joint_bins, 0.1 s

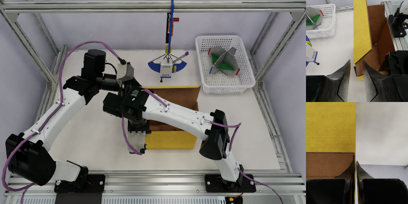R joints 69 119 122 -91 11 -112, 208 53 206, 18 -3 -98, 0 100 -3, 2. L joints -22 79 70 -24 65 34, 268 44 299, 0 -97 -24, -100 1 -7, 22. Camera -167 1 954, 51 1 -86, 0 -100 -1

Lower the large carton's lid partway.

128 128 128 128 128 128 0 131 136 137 121 133 121 20
